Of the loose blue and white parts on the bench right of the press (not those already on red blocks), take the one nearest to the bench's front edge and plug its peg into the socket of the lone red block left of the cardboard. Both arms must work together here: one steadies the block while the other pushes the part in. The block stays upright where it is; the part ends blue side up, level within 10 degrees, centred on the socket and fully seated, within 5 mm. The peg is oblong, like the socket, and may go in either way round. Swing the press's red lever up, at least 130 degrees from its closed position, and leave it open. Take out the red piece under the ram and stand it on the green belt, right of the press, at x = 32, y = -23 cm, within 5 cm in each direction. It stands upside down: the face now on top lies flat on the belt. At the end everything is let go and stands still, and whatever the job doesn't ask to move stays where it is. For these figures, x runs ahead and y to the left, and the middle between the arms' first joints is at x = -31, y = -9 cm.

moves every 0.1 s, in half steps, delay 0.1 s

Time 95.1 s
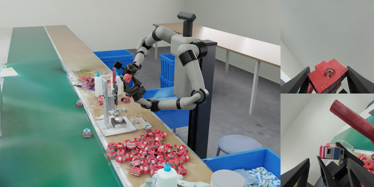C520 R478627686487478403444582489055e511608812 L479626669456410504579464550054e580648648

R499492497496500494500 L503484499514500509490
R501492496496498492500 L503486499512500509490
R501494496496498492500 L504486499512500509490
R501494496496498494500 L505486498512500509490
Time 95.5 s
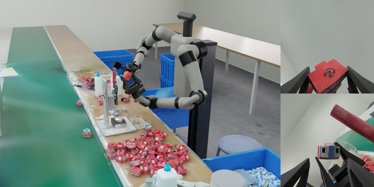C520 R477626685485476404448584487055e511608812 L480623669461408496580464547054e579651651

R503494497496498494500e495492496 L503488499512500509490
R503494497496498494500e493488495 L503488499510500508490
R501494496497500497500 L503490499508500507490
R494496500 L504494499505500504490
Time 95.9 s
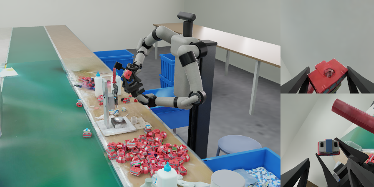C520 R479625685485474405453587483055e511607811 L480621668465407489582464545054e578652654

R496498499 L504496501
R496498499
R496498499
hold
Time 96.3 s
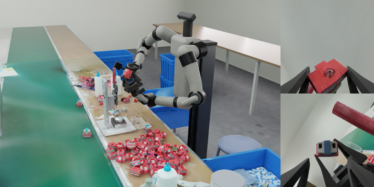C520 R479625685485473405453587483055e510607811 L480620668466407488582464545054e578653654

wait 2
R496494482499500502500
R494490468500502506500
R496488471500502506500
R496488475
R495492479
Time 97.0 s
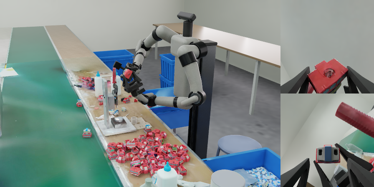C520 R478623680485472405451585483055e508610808 L480620668466407488582464545054e578653654

R496492482499500504500
R497494486
R496496488
R498496489
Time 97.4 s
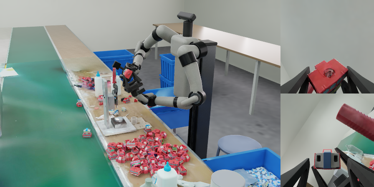C520 R477622677485471405450585482055e507612805 L480620668466407488582464545054e578653654

R500496489
R499498491
R497498490
R497500490
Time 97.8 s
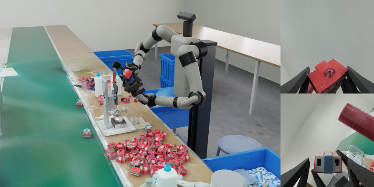C520 R477621675485471405450585482055e506613804 L480620668466407488582464545054e578653654

R498500495e493492495
Re496490499
hold
hold
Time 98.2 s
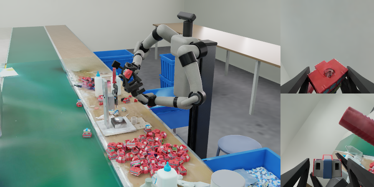C520 R476621674485471405449584483055e505612803 L480620668466407488582464545054e578653654

hold
R506500500
R510500502
R508502501
R509502499
R508504501
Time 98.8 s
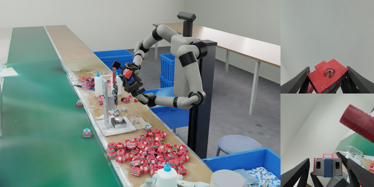C520 R477621674485471405449584482055e505612803 L480620668466407488582464545054e578653654

R508502501500500500460
R504502499500500500460
R504502499500500500460
R504502499500500500465
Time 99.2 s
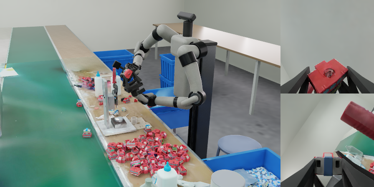C520 R477621674485471405449584482037e505612803 L480620668466407488582465545054e578653654

R504502501500500500465
R502502501500500500465
hold
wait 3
L498502499500500500517
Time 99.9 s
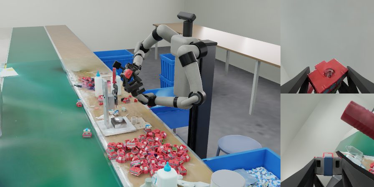C520 R477621674485471406449584482037e506613803 L480620669466407488582465545054e578653655

L498502499500500500517
L500500500500500500516
hold
R498496499
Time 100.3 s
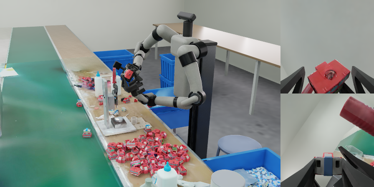C520 R478622674485471405449584482037e506613803 L480620668467407487582465544070e579653655

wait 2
R494488500504502501490 L509522503500502500500
R491478501507504505490 L517544506501504498500
R488486517515510512490 L521550507504508495500
R482496532524518517490 L519540507504510495500
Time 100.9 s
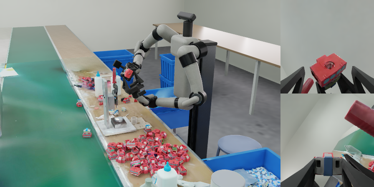C520 R478621674484473405448584485037e505612803 L482623669467406488583465543070e580654656

R475522551527520518490 L516524504503508497500
R479536558526516516490 L514516503503506499500
R478540554521512512490 L511512504
R478540549519510511490 L508510503e517508512
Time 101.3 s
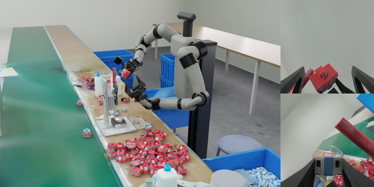C520 R474624684475488404438578506037e508602809 L485630670463408488584461538070e584654656

R476542549519510511490e512464515 L506510502e516510514
R473550552519510511490e512466513 L506508502501500498500
R473536539516508510490 L501504503
R471534534514506509490 L500504500
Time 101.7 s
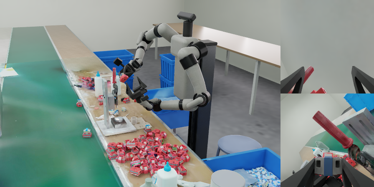C520 R471632692471497404434573517037e511597812 L486631670463408488584461538070e586655657

R468542535516506510490 L500504500
R463554544520508509490 L501506503
R473540533514506507490 L501504503e508508513
R471542528513504505490 L500506500e507510515
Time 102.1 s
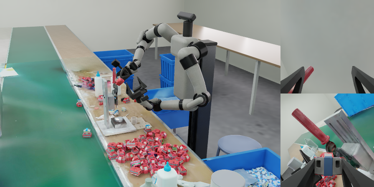C520 R464640699467505406430566528037e512595814 L486631670463408488584461537070e586655658

R462550529517504506490 L498506499500498500500
R454560534521506507490 L497504501
R470538519512504507490
R467540514513504505490 L500502500
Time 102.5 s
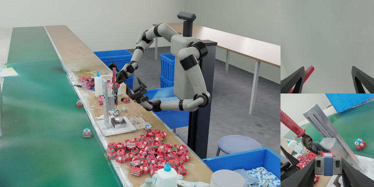C520 R458648705464513408428560537037e512595813 L486632670463408487584461538070e587656660

R458548515517504506490
R446556521519506507490 L498504499497498501500
R465540513513504505490 Le503508516
R466538507514502503490 Le503508516
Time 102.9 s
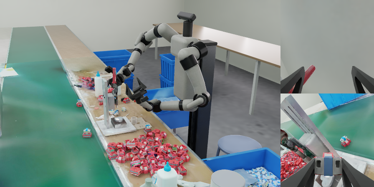C520 R449658709460522411427552545037e509598811 L485633670463408488584462539070e586657660

R456546505518502504490 L500502500502498501500
R440552508519504507490 L497504501
R460536505513502505490
R460532498513502505490 L500502500500498500500
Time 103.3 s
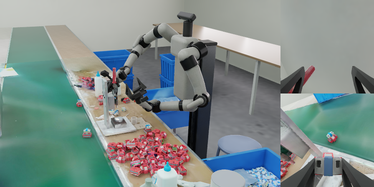C520 R441667711458530414427544552037e506602807 L486633670465407488584463539070e587658662

R452542497518502504490 L500504500
R439548497521504506490 L498504499499496502500
R459532496515502505490
R457528489513502505490
